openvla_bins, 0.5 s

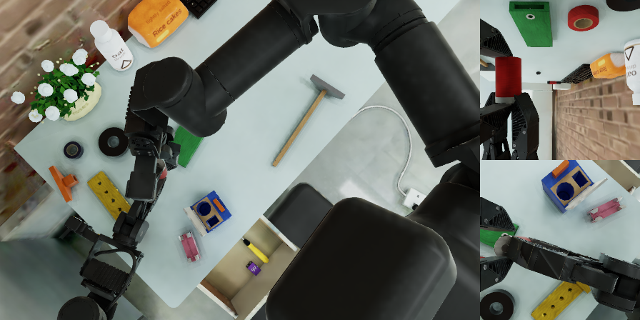R -183 7 835, -9 32 94, -99 -10 -6, 33. L -185 31 854, 38 -87 31, 8 -31 -95, 61. Camera 998, 0 -17 -99

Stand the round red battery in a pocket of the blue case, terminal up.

127 130 129 128 127 128 0 129 128 127 129 128 129 179
